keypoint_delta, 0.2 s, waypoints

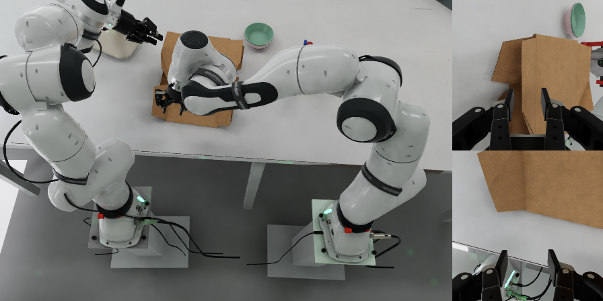R -169 998 592, -29 96 -3, 96 29 2, 52. L -245 990 890, 71 70 8, 70 -71 -12, 38. Camera 1129, 1 91 41, 100 -1 0

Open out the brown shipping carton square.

R499537495512505497505498495 L499501498503497499497504500
